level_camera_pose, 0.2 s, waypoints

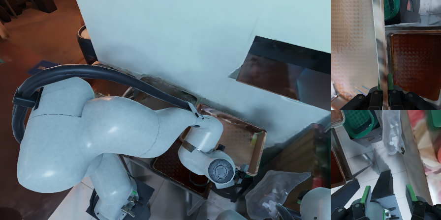R 498 684 95, 10 98 19, 74 6 -67, 63. L 230 779 317, 23 85 47, -43 52 -74, 11. Camera 1066, 0 80 60, 100 0 0
R625671274510598519574506433063 L557695329523585547457552426011

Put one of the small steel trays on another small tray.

L549700330524584549461555426000
